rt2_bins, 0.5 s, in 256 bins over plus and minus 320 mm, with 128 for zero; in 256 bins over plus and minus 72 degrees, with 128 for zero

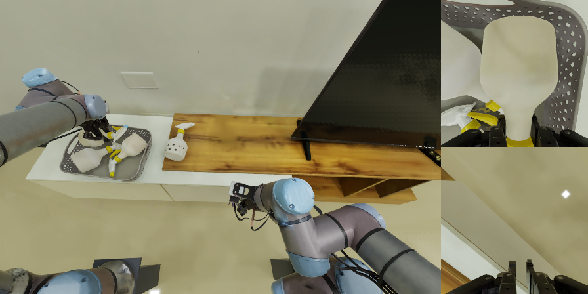R 248 -112 522, 24 20 -95, -66 75 -1, 14. L 553 476 518, -2 -18 -98, 99 -11 0, 32. Camera 75 1 1177, 53 -4 -85, -4 -100 2

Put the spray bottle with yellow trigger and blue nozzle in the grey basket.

0 128 128 128 128 128 128 214 128 128 126 128 128 128 133
